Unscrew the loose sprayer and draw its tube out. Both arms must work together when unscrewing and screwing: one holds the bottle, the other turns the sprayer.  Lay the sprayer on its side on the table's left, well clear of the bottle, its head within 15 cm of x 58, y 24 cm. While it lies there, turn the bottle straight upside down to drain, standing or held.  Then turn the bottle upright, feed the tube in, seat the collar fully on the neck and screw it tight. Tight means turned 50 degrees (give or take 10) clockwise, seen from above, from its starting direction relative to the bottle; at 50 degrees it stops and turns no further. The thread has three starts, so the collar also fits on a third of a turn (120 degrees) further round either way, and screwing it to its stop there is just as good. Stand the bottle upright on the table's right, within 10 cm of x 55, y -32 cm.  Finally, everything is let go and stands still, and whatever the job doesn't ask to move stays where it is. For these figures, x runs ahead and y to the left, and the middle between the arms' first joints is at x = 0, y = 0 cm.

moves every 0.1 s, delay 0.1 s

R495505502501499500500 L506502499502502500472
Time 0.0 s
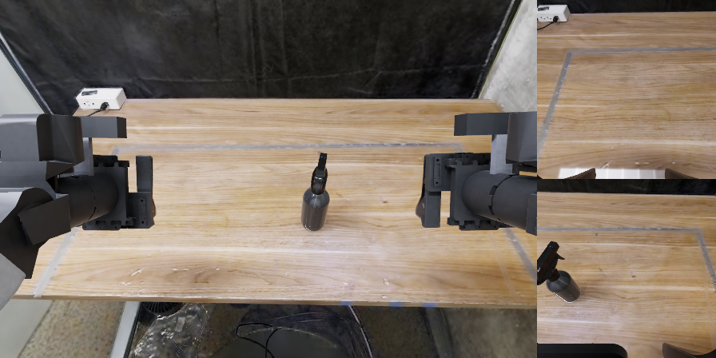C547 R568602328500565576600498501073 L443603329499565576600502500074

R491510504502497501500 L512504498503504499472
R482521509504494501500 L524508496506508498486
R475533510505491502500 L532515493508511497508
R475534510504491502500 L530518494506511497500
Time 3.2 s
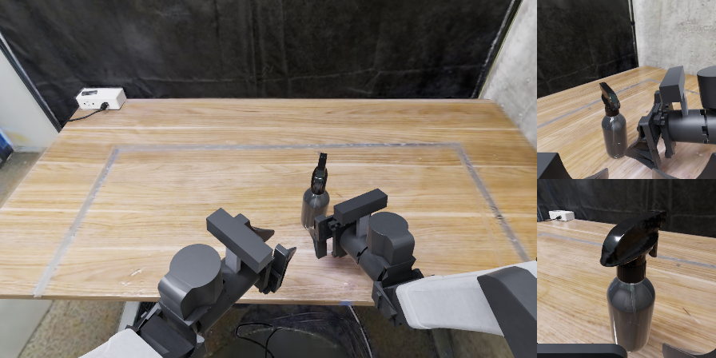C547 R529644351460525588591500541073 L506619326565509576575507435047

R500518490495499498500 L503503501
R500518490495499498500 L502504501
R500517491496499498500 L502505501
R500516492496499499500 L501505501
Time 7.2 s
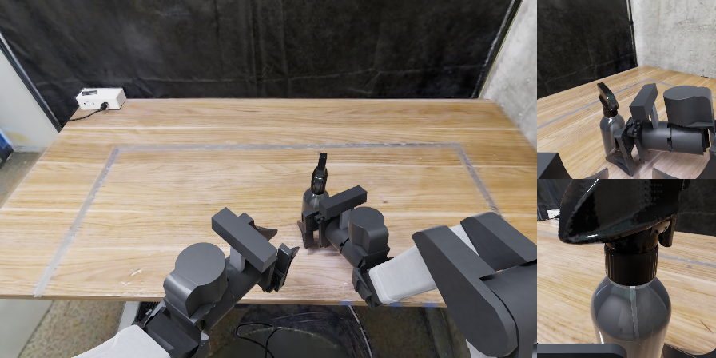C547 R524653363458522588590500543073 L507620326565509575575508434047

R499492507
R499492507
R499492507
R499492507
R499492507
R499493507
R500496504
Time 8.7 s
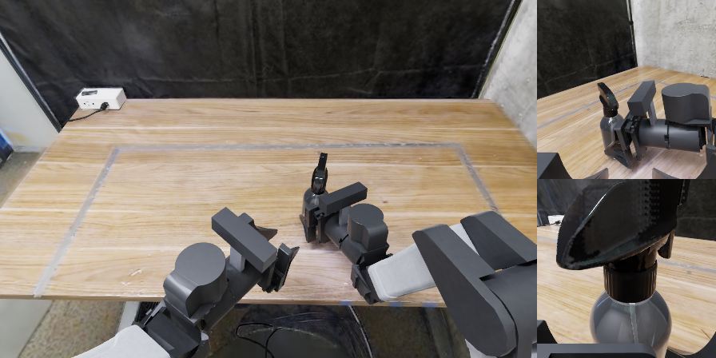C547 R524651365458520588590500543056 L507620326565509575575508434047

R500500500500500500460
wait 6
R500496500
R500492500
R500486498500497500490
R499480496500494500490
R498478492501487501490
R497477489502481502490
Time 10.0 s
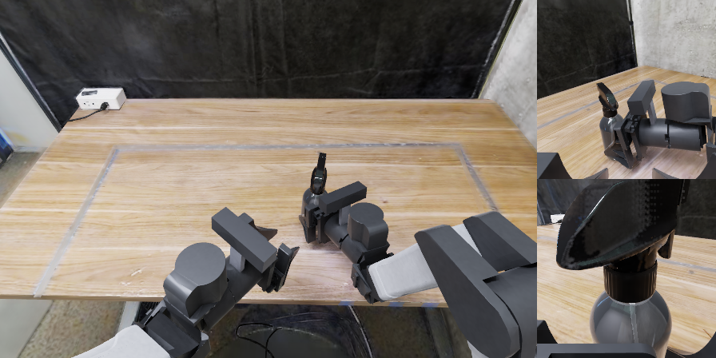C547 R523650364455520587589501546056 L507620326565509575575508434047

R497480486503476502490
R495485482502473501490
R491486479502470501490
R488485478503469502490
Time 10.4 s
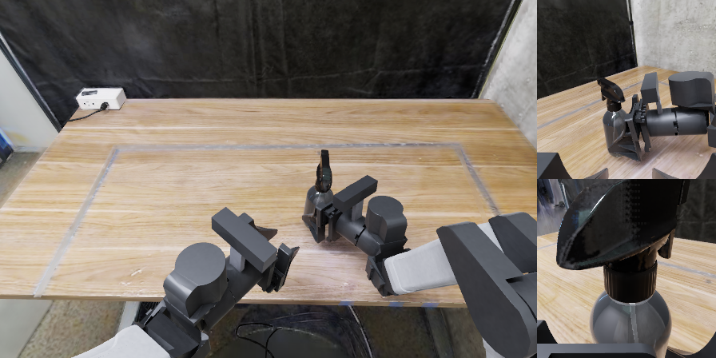C547 R524648362439518577579504561056 L507620326565509575575508434047

R488482479504468502490
R489482479505468503490
R490486478504468502490 L502499503501500499500
R491491476503469502490 L504499505
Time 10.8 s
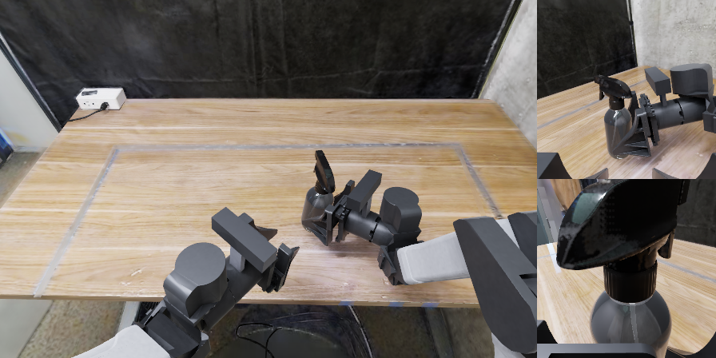C547 R521643358420514558559504581056 L508620326565509575575508434047

R492496475501469502490 L511498512502500498500
R493500473500469502490 L516494518503500497500
R495501474499471502490 L520491522504500496500
R497501476499474502490 L519489521505499496500
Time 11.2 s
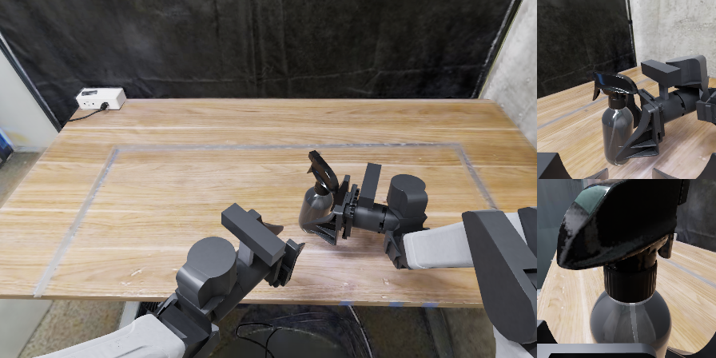C547 R519640353407510534535502594056 L511621330566509575574508434047

R498501479499478502490 L515489518505499496500
R499502482498484501490 L512490515504499497500
R500503485498488501490 L509492513503498497500
R501503488498492501490 L507493512502498497500
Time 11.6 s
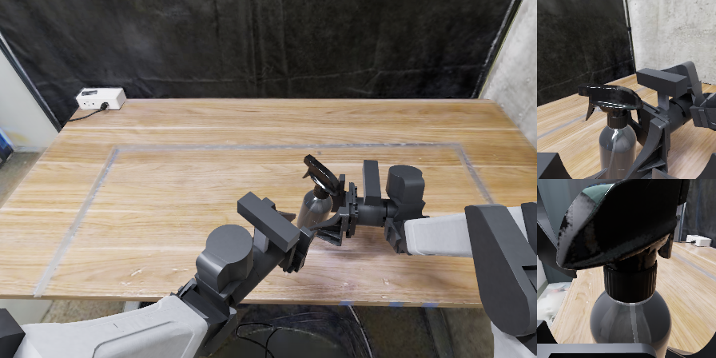C547 R518639349402508516516501599056 L517620335566504575574509434047

R502502491498493501490 L506495510502498498500
R502502493499495501490 L505496509
R503501495499496501490 L503497506
R503501495499497501490 L503497506501499498500
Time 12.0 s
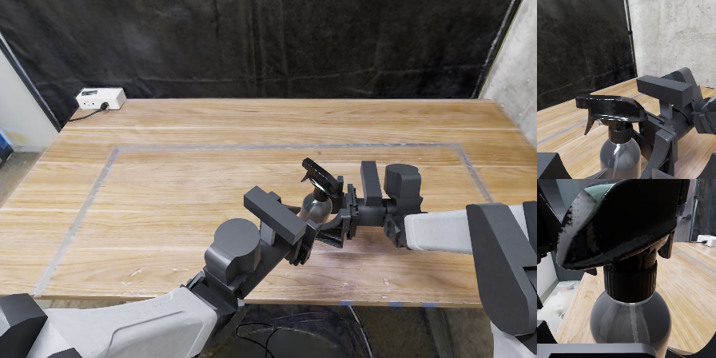C547 R518640348401508510511502599056 L519619338566502575575509434047

R503501496 L504498507
R503500497 L504498508
R503500498 L502498506
R503500498 L501497503
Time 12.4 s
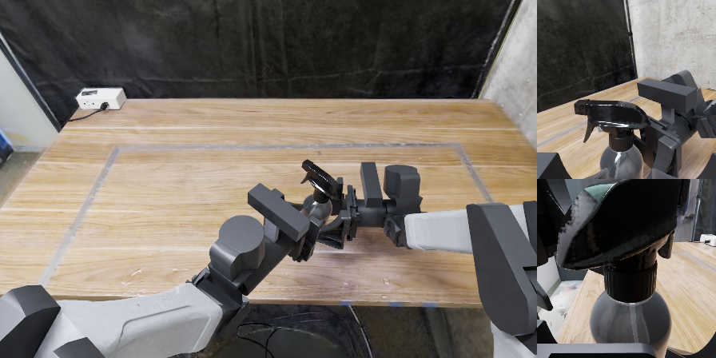C547 R518640347401508509510502600056 L520618340566502575575509434047

R503499498 L500498502
R503499498 L500499502
R503499498 L499499502
R503499498 L499499502
R503499498 L499499502
R503499498 L500499502
R503499498 L500499502
R502499499 L499499502
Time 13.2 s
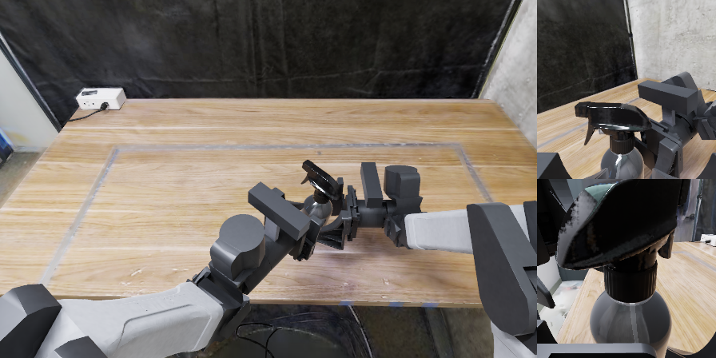C547 R518640347401508509509503600056 L520618340566501575575509434047

L499499502
hold
hold
hold
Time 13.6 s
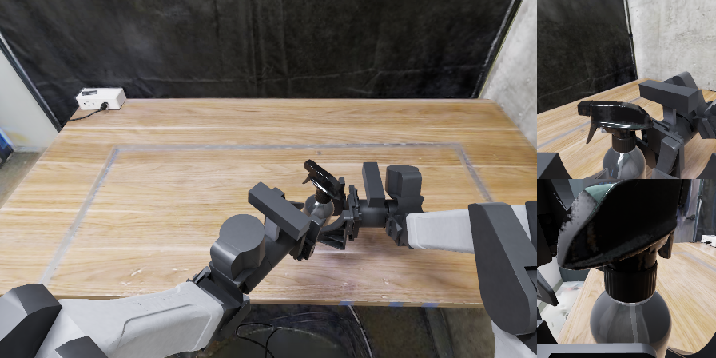C547 R518640346401507508509503600056 L520618340566501575575509434047

L501499504501499499500
L502499507
L504498512501499498500
L506498515
L505497512
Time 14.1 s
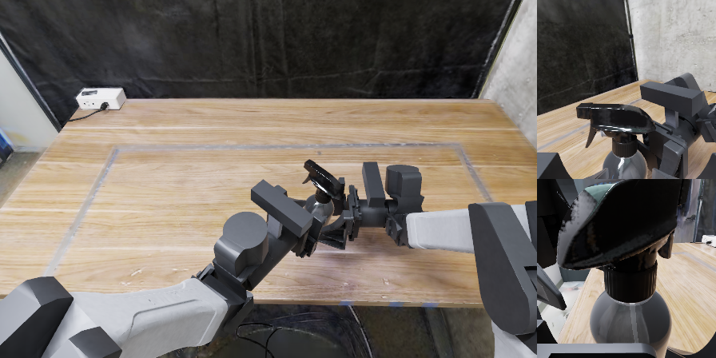C547 R518640346401507508508503600056 L522618342566500575575509434047

L505498510501500498500
L504499509
L504500508
L504500508500500498500
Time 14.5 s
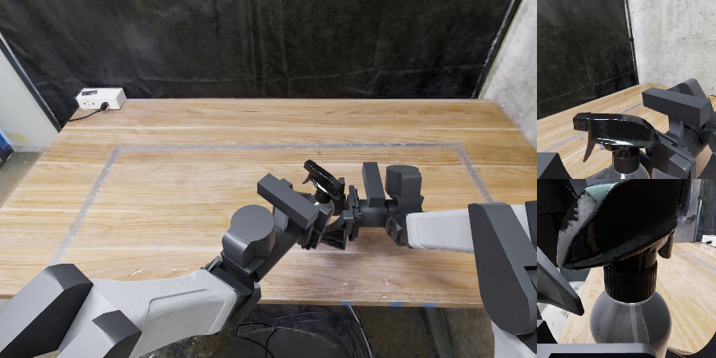C547 R518640346401507508508503600056 L524617345566498575575509435047

L504499507
L504499508
L503500506500500499500
L502500505
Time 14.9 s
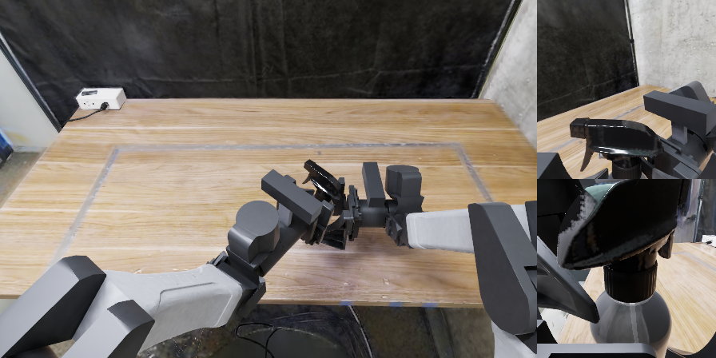C547 R518640346401507508508503600056 L526617348566497575575509435047

L502501504
L501501504
L500501502
L500502501
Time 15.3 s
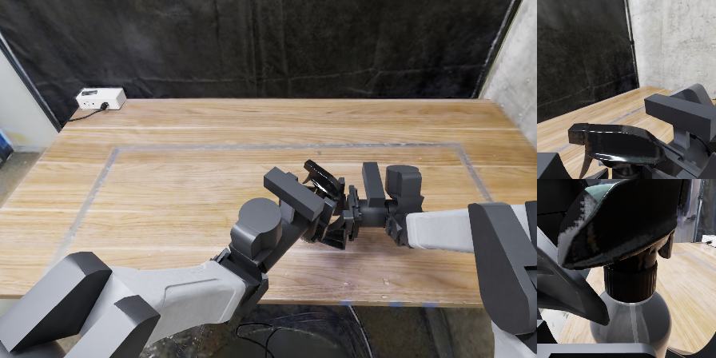C547 R518640346401507508508503600056 L527616349566496575575509435047

L499502501
L499503501
L499503501
L499502501
L499502501
L499502501
L499503501
L499502501
L499502501
L499502501
L498501502500500499460
L497500503500500500460
L497500502500500500467
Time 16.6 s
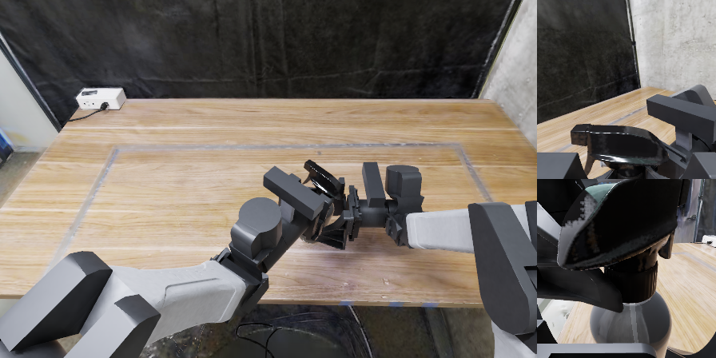C547 R518640346401507508508503600056 L526616349565496576576509435031

L499500500500501500472
L499501500500501500472
L499501500499501500472
L499500500500497500490
L499501501500493500490
L499500501501486500490
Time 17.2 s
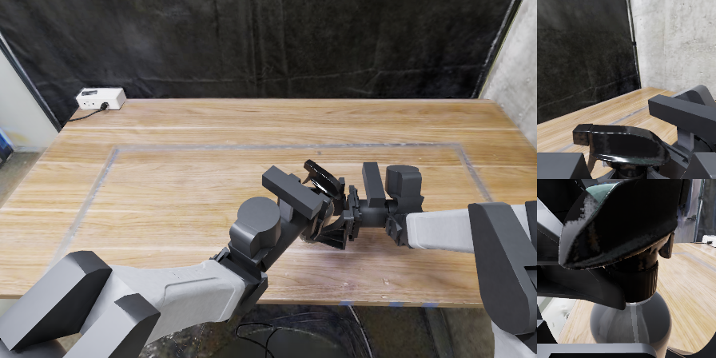C547 R518640346401507508508503600056 L526616350565495576576509436029

L497500502502479500490
L496499502503475501490
L495498503503473501490
L494495503503472501490
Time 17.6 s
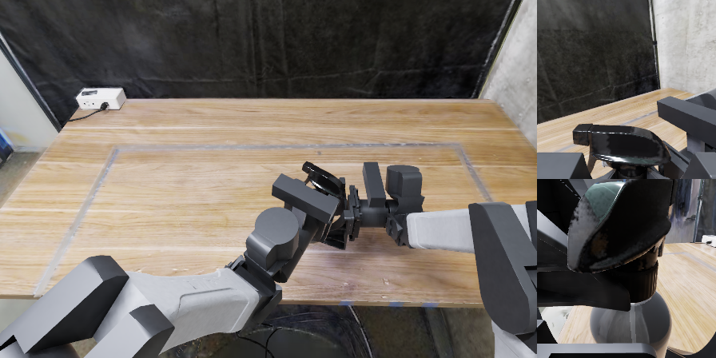C547 R519640347401507508508503600056 L526616350549494587587509451029

L494493502503472501490
L494487501503475501490
L494482501503478501490
L497475500502485501490
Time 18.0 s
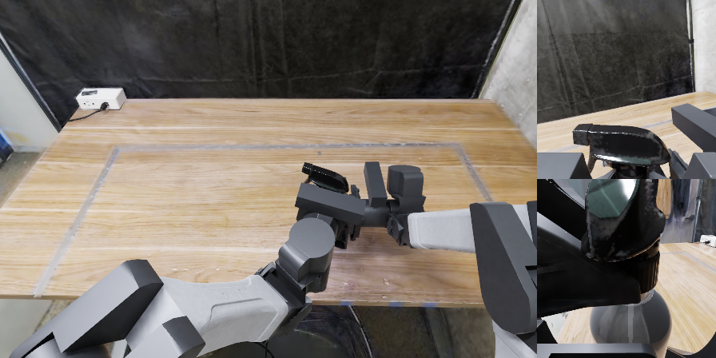C547 R519640347401507509509503600056 L526614350526492596596511475029

L498473500501491502490
L500469499499494503490
L503462498498496504490
L507450496499498504490
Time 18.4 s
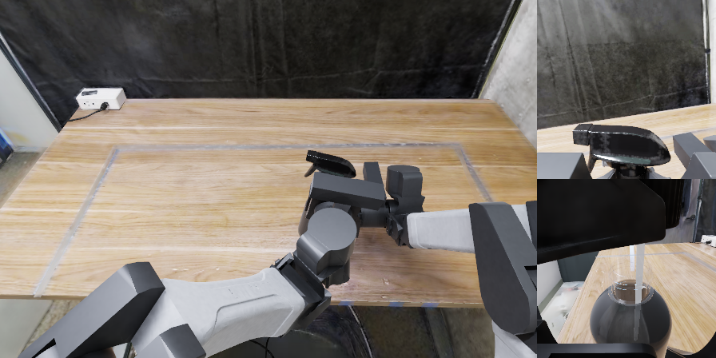C547 R519640347401507508509503600056 L528606352517489598598510484029

L509439493
L507436492
L506439493499499504490
L503452493497499505490
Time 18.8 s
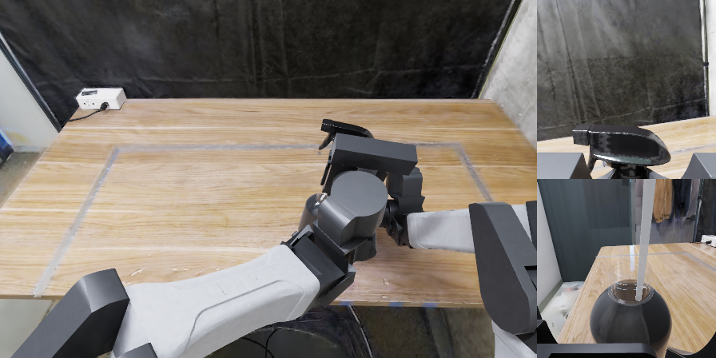C547 R519640347401507508509503600056 L533587352517487598598508484029

L502465493497499506490
L498487493496499507490
L495501493497499506490
L494509494497499506490
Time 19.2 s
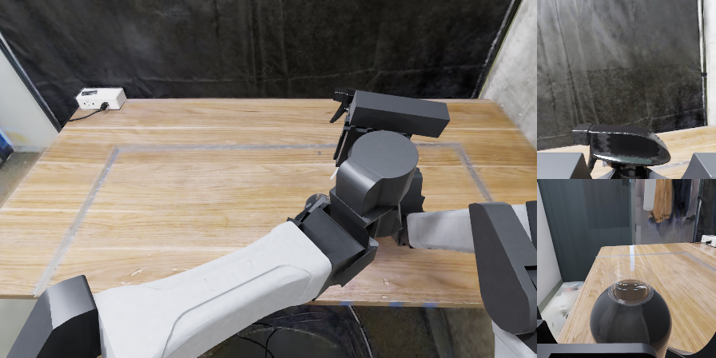C547 R519640347401507508509503600056 L536576352516487598598509485029

L494506494498500504490
L495506494498500504490
L495506494498500504490
L495505494498500504490
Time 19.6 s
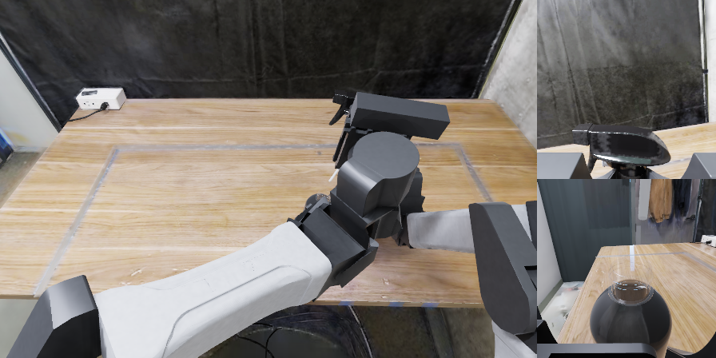C547 R519640347401507508509503600056 L535577352516488598598509485029

L495504494498500504490
L495504494498500504490
L495504494499500504490
L495503495499500503490
L495503495499500503490
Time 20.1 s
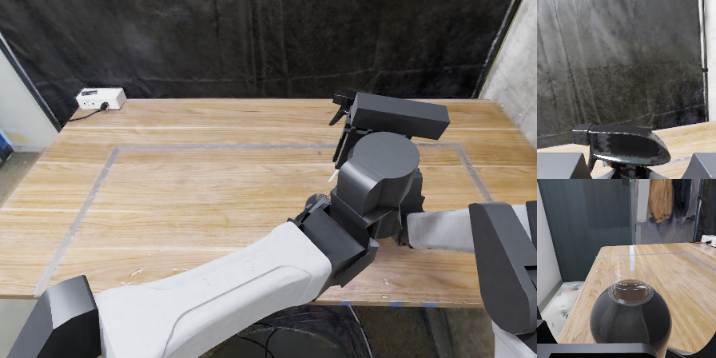C547 R519640347401507508509503600056 L535577352516489598598510485029

L495503495499500503490
L495503494499500503490
L495503494499500503490
L496501495
L496497495
L496497495
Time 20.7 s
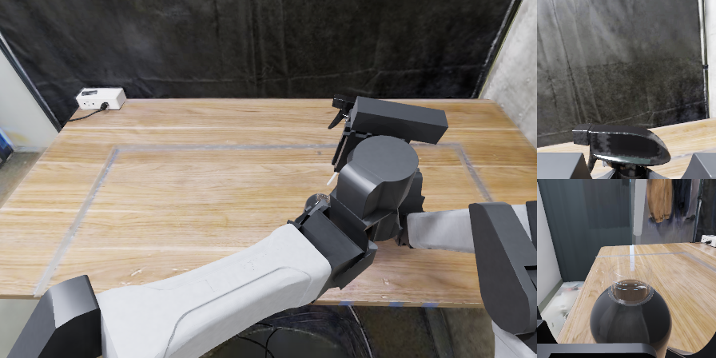C547 R519640347401507508509503600056 L535579351516490598598511485029

L496497495
L489497496497500502490
L483497496495500503490
L468497497489500503490
L456497499485500502490
L459498500485500502490
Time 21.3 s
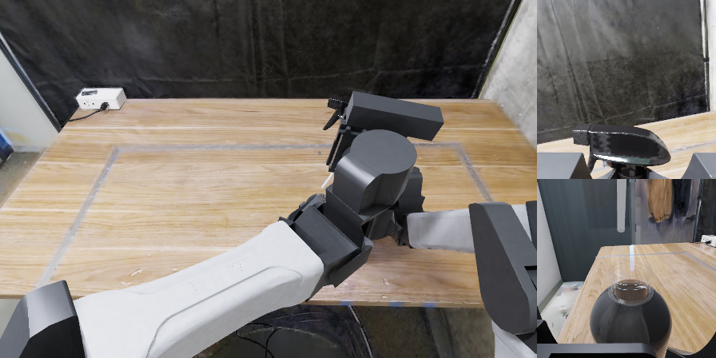C547 R519640347401507508509503600056 L531579351516496599598513485029

L459506500484500502490
L464514498482502503490
L467517497482503503490
L464519497482502502490
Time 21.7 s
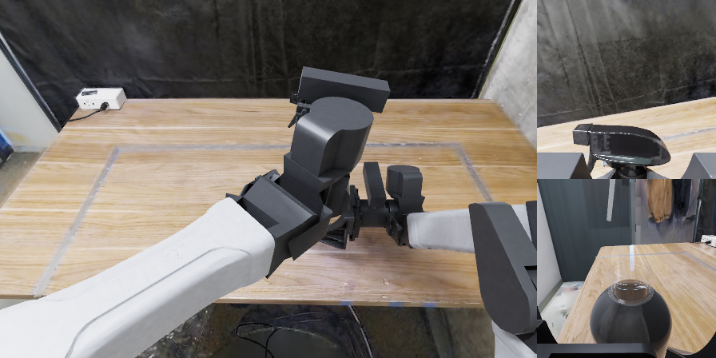C547 R519640347401507508509503600056 L518581353513511599598513485029

L464519497483502501490
L465518496483503500490
L465521496483503500490
L465523495483503500490
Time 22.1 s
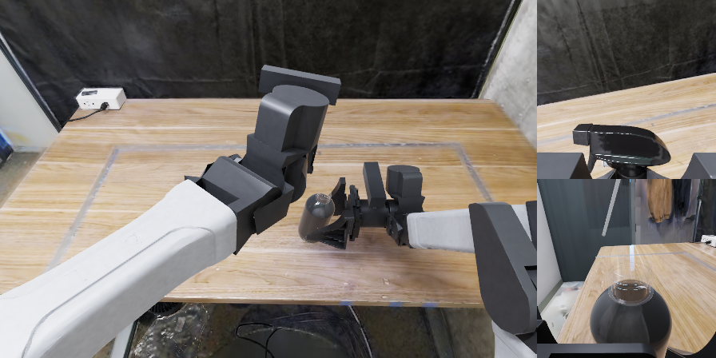C547 R519640347401507508509503600056 L506588355512527595598513484029

L467524494484503500490
L467525493483503500490
L467527493483503500490
L467529493483503501490
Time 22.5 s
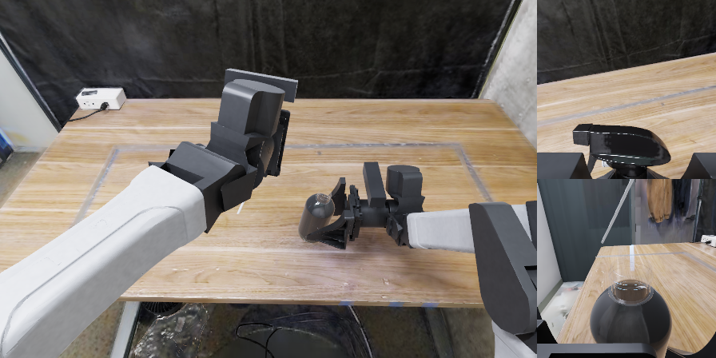C547 R519640347401507508509503600056 L494596356511541590598511483029

L466529493483503501490
L467531493482503501490
L468533494482503502490
L468535495481503502490
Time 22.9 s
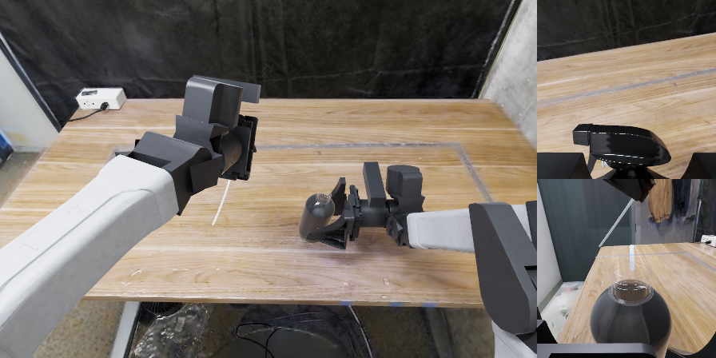C547 R519640347401507508509503600056 L481603357510554584598508483029

L470537497481504503490
L471534497481504502490
L473535497481504502490
L474536497480504502490
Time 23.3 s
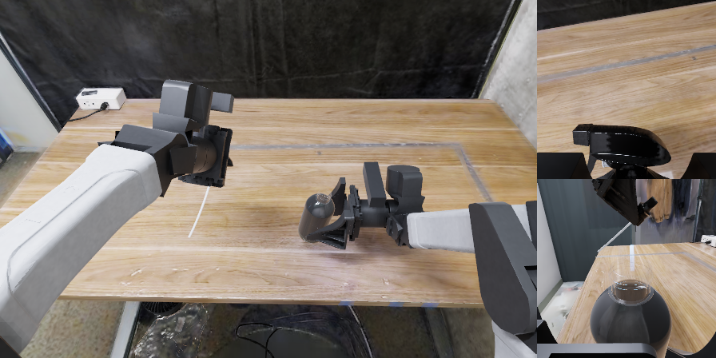C547 R519640347401507508509503600056 L470613357508568573598507483029

L480532497482504502490
L483536495480504502490
L486540494478504502490
L489533494481503501490
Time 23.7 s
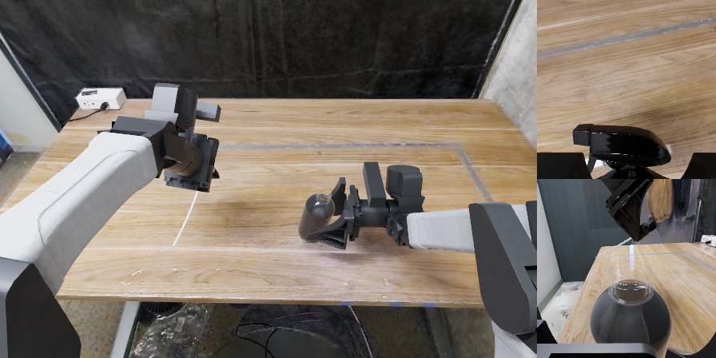C547 R519640347401507508509503600056 L462623359507579560598506481029

L487537493479503502490
L486539492478502502490
L488531494482502502490
L487535492480502502490
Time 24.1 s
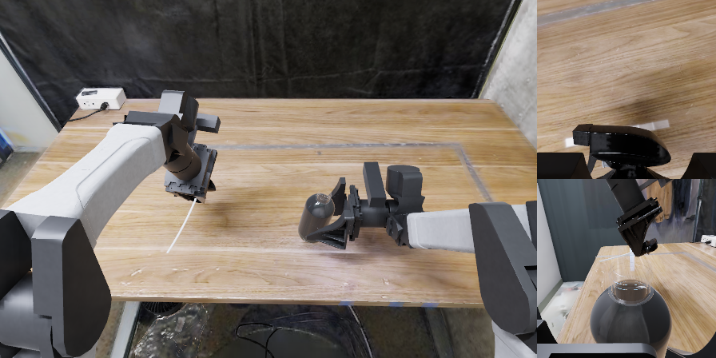C547 R519640347401507508509503600056 L459635360505589545598505480029

L487535490479502502490
L490528493483502501490
L491528490484501501490
L493524488486501500490
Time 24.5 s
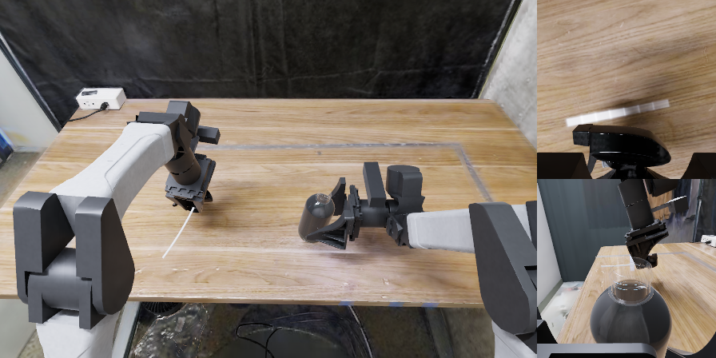C547 R519640347401507508509503600056 L455645360503595530598504479029

L495520491488501500490
L497515493491501500490
L497513493493501499490
L498512494494501499490
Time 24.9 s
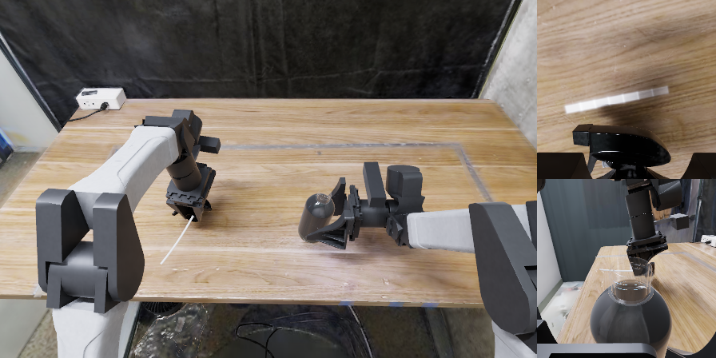C547 R519640347401507508509503600056 L454650359502598521598503479029

L498512495494501499490
L498514496494501500490
L498513496495501500490
L498512495495501499490
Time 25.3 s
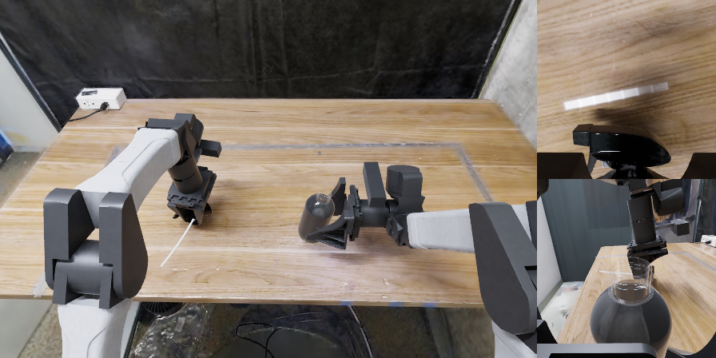C547 R519640347401507508509503600056 L454653359502598518598502478029

L498511496495501499490
L499509496496501499490
L499508496496500499490
L499505496497500499490
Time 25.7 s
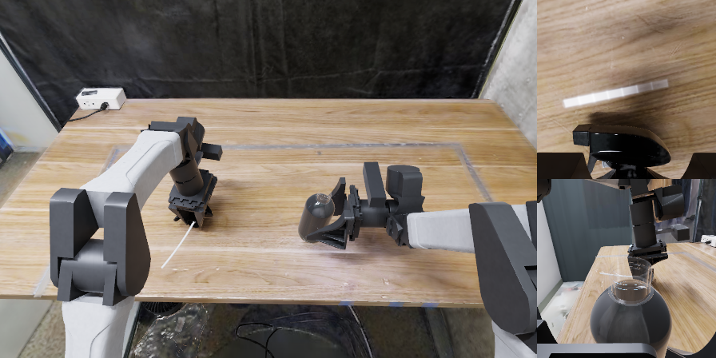C547 R519640347401507508509503600056 L454655359502599516598502478029

L499505496497500499490
L499505496497500499490
L499505496497500499490
L499505496497500499490
L498505496497500499490
L498504496
L499502497
L500501499
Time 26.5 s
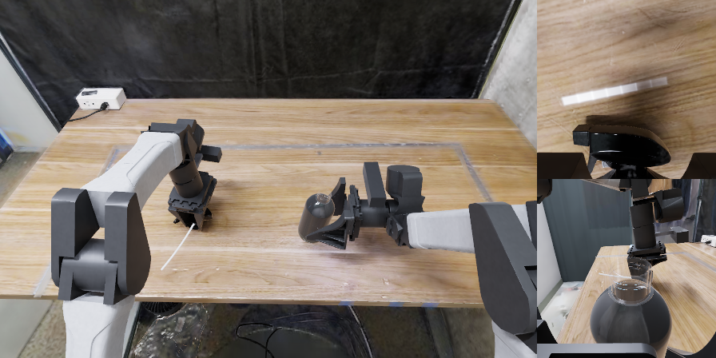C547 R519640347401507508509503600056 L453656358502599515598501479029

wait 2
L500500499499501500519
L500500499499501500519
L500501499500501500518
hold
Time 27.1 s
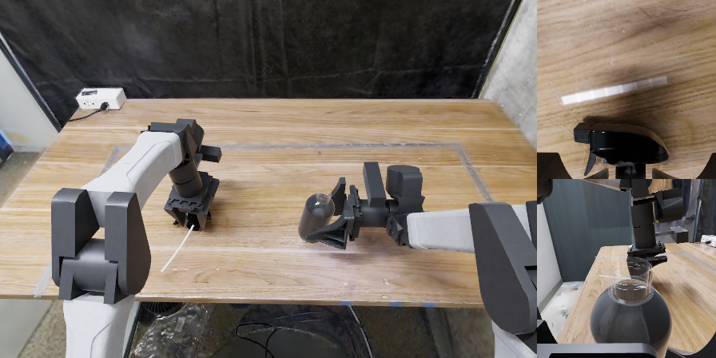C547 R519640347401507508509503600056 L453656358502599514598501478047

hold
hold
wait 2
R500497504504500500490
R500493509509500500490
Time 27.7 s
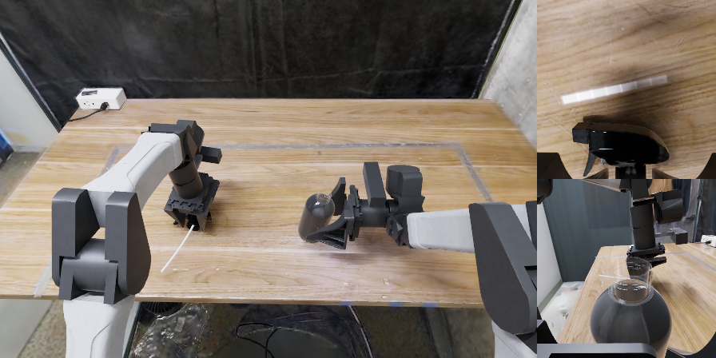C547 R519640347401507508509503600056 L453657357502599513598501478047

R500486516518500500490 L501494503
R500479523525500499490 L501490503
R500468532536500499490 L501482505502500499500
R500460538543500498490 L502474506503500499500
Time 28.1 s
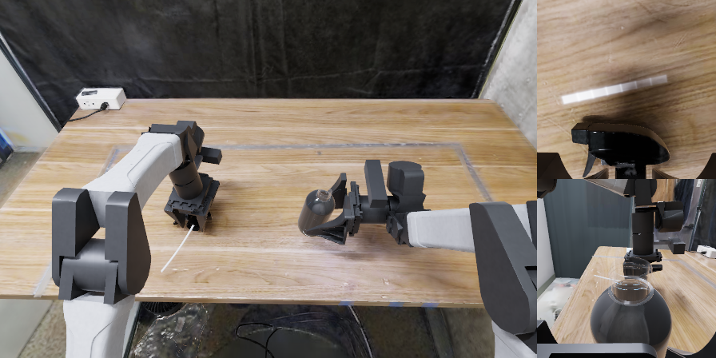C547 R519637350401506509508489599056 L453656357502599514597501478047

R500454538548500498490 L502469507504500499500
R500450537550500498490 L501468505503500499500
R501447533550500498490 L501473501
R501445530551501498490 L501478499
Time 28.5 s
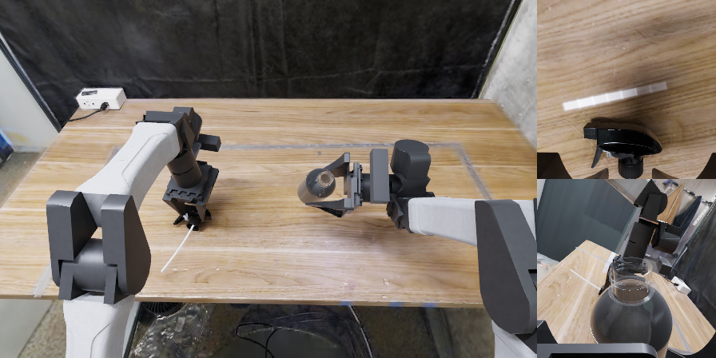C547 R519625361401503511508447585056 L454649361503598519597501478047

R501442526551501498490 L500488496
R500440522551501498490 L500495494
R500437518552501498490 L500501494497500500500
R500436514552501498490 L500503495
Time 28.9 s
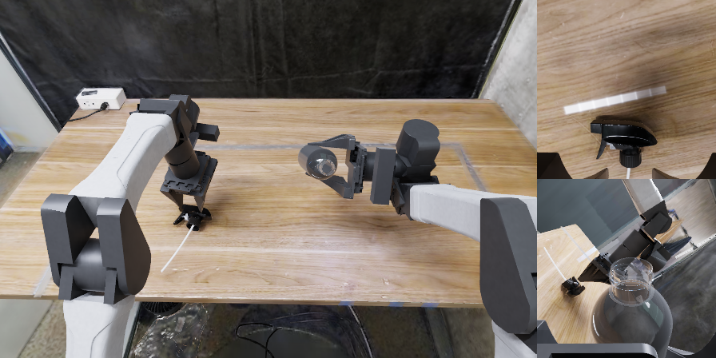C547 R518609368401499511507414551056 L454644361504598521597501478047

R501435509552502499490 L500503496
R501435506551502499490 L500503496
R502435501552503499490 L500503496
R502437498551503499490 L499503496
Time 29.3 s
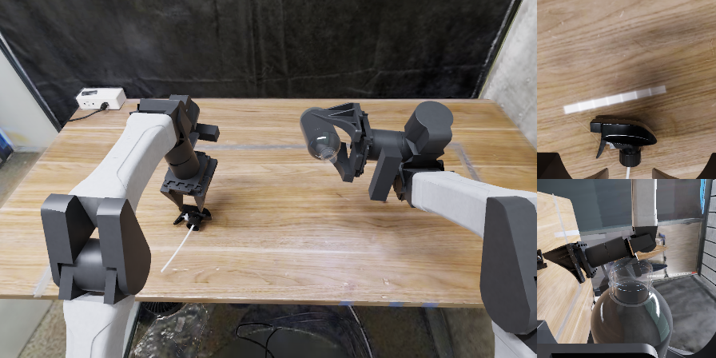C547 R518591372401494510506400504056 L454644361504598521597501478047

R502439493551503499490 L499503496
R502440489551504499490 L499503496
R501443485551504499490 L499503496
R502445482550504500490 L499503496
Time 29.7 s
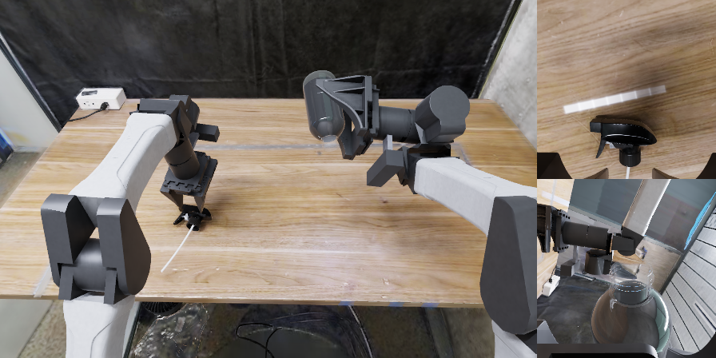C547 R519573370401490507505410456056 L454644361504598521597501477047

R502445478550504500490 L500503496
R502445474551505500490 L499502497
R502452471551505501490 L499502497
R502455469550505501490 L499502497
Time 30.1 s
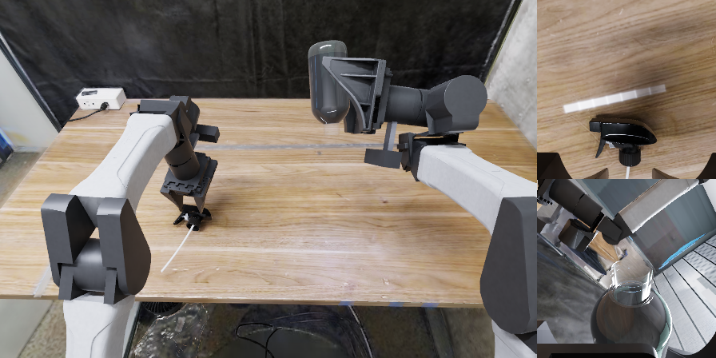C547 R519558364401488505504441420056 L454644361504598520597501477047

R503458469547505502490 L500502497
R503463470542504502490 L500502497
R502473476533504502490 L500502497
R502480481526503502490 L499501498
